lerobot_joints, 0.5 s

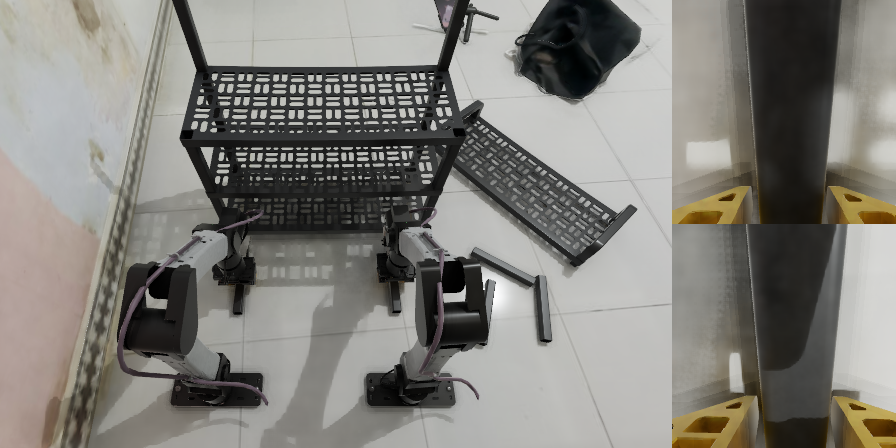R joints 4 95 53 -47 1 3, 269 -201 14, 2 -1 -100, 2 -100 1, 31. L joints -5 93 51 -46 0 -6, 261 199 17, 3 1 -100, 2 -100 -1, 31. Camera -117 -35 940, 51 -1 -86, 0 -100 2
{"right_j1.pos": 3.9, "right_j2.pos": 95.3, "right_j3.pos": 52.9, "right_j4.pos": -46.7, "right_j5.pos": 0.9, "right_j6.pos": 3.1, "right_grip.pos": 33, "left_j1.pos": -4.8, "left_j2.pos": 92.8, "left_j3.pos": 50.6, "left_j4.pos": -46.3, "left_j5.pos": -0.1, "left_j6.pos": -6.2, "left_grip.pos": 33}

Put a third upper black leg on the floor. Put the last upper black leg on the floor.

{"right_j1.pos": 3.4, "right_j2.pos": 88.7, "right_j3.pos": 60.1, "right_j4.pos": -57.9, "right_j5.pos": 0.3, "right_j6.pos": 2.1, "right_grip.pos": 32, "left_j1.pos": -4.8, "left_j2.pos": 85.9, "left_j3.pos": 58.6, "left_j4.pos": -57.9, "left_j5.pos": 0.0, "left_j6.pos": -6.3, "left_grip.pos": 31}
